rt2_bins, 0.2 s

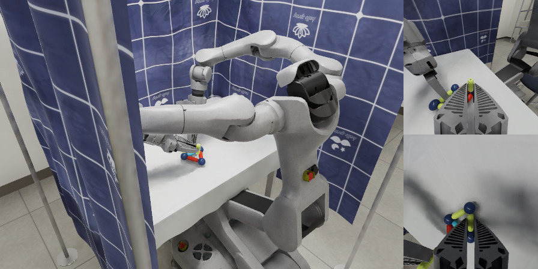R 459 46 27, -14 28 -95, 41 -86 -31, 18. L 364 103 93, -24 -79 -56, -93 35 -10, 16. Camera -465 763 889, 63 -53 -56, -65 -76 0

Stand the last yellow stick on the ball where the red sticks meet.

0 128 128 128 128 128 128 226 124 126 127 127 136 135 225
